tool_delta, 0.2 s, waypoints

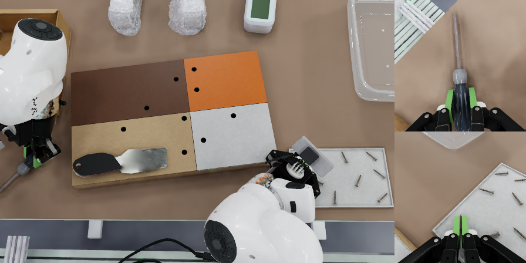R 212 838 229, 57 61 54, 69 0 -72, 5. L -386 837 245, -34 87 -36, -73 0 68, 26. Camera 856, -3 94 34, 100 3 0

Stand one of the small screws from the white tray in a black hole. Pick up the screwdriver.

R500500500500500500495 L500500501500500500474
